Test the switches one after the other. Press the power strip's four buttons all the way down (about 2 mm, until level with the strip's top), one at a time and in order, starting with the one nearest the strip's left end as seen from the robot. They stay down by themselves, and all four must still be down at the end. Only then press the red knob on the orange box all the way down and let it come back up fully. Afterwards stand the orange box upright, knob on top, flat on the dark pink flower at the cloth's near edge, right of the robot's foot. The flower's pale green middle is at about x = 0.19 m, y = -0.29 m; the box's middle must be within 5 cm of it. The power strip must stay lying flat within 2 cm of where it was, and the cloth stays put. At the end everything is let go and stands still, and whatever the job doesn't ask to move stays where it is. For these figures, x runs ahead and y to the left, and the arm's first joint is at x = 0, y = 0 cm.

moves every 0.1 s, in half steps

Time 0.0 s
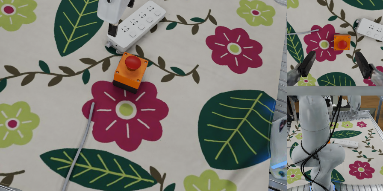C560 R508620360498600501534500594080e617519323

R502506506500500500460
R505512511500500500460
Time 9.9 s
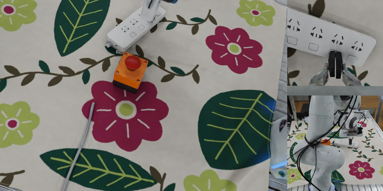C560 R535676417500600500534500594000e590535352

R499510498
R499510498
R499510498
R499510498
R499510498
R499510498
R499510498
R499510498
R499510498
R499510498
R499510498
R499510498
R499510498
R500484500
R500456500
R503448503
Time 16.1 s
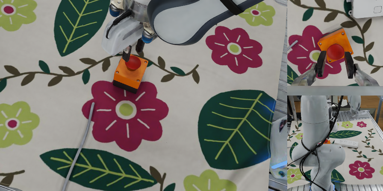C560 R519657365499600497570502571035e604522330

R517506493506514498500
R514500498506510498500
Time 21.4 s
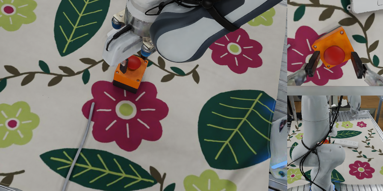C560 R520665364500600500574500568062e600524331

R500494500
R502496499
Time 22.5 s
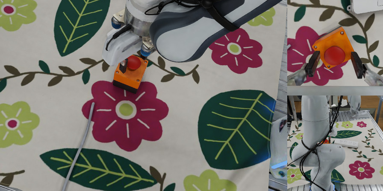C560 R520665364500600500574500568055e600524331

R504496498499500498469
R502496499500500500482
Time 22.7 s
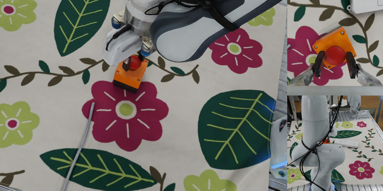C560 R520665364500600500574500568042e600524331

R502496499500500500489
R502496499500500500489
R502496499500500500489
R502486499
R502476499
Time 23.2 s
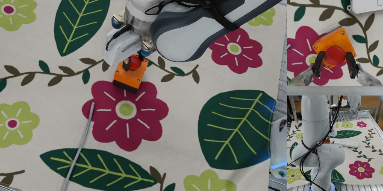C560 R520665364500600500574500568042e600524331

R502454499
R502436499
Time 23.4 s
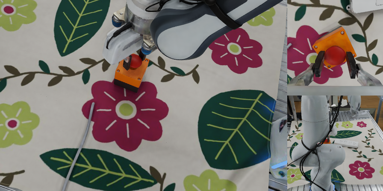C560 R520662364500600499574500568042e602523330

R500430500
R500432500
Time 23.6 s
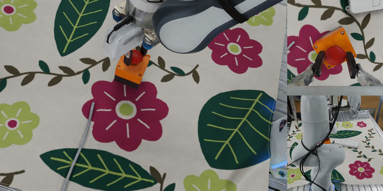C560 R520657364500600499574500568042e605522329

R501454502
R503474501
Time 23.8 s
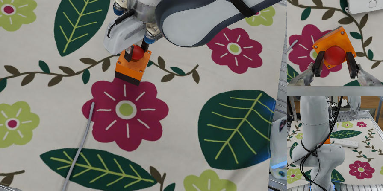C560 R520654364500600499574501568042e608521328

R503490501
hold
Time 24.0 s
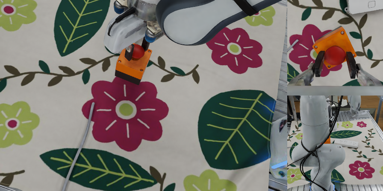C560 R520653364500600499574501568042e609521328

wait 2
R509498505
R517498508
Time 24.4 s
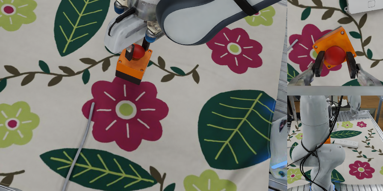C560 R521653365500600499574500568042e609521328

R541498519
R565496529
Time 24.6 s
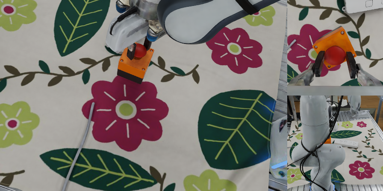C560 R523653366501600499574500567042e609521328

R601496542
R626492555
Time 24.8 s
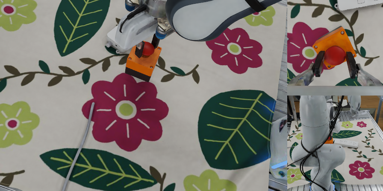C560 R529654369502600499575499567042e613520328

R650492564
R663490569
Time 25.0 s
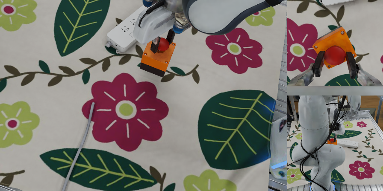C560 R540654375503600499575499566042e618519327

R667490570502496506490
R666488568502496506490
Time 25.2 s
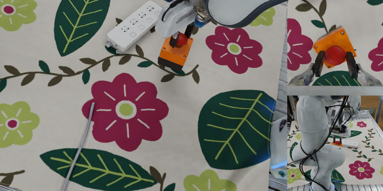C560 R553653381503600498575499566042e625519325

R666490566502496506490
R663490565503496507490
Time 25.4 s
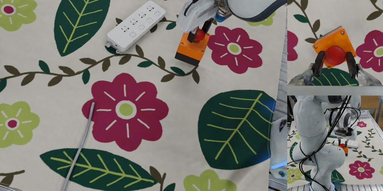C560 R565653386503600498575499566042e631519323

R661490566502496506490
R659490566502496506490
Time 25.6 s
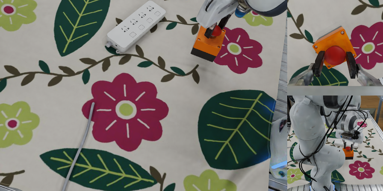C560 R578653392502600499575499566042e637519321

R649492562502496506490
R638492558502496504490
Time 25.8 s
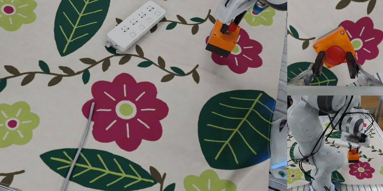C560 R589653397502600499575500566042e640519319

R617506550
R600516544
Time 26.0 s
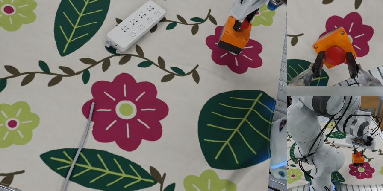C560 R598653400501600498575501566042e642520318

R573536532
R554554529503496501490
